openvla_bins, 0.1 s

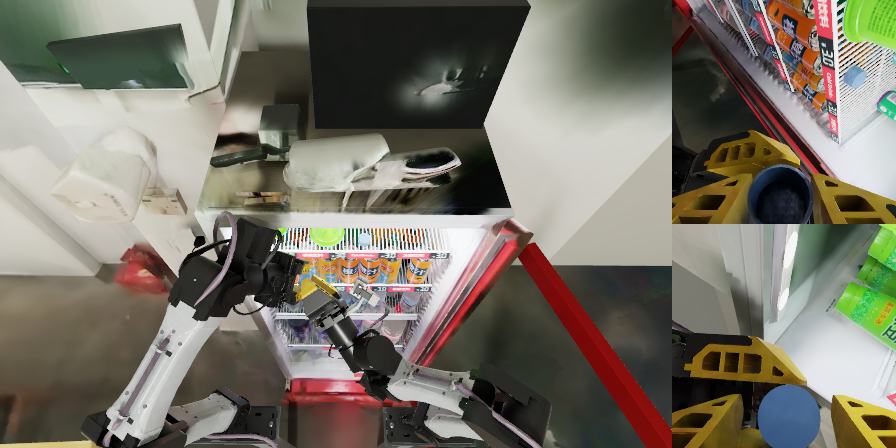R -50 118 728, -56 -83 8, 13 1 99, 45. L -70 111 730, 51 14 85, 25 -97 1, 28. Camera 1448, -1 -57 -82

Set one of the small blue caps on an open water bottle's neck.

128 127 127 128 128 128 106 128 128 128 128 128 128 0
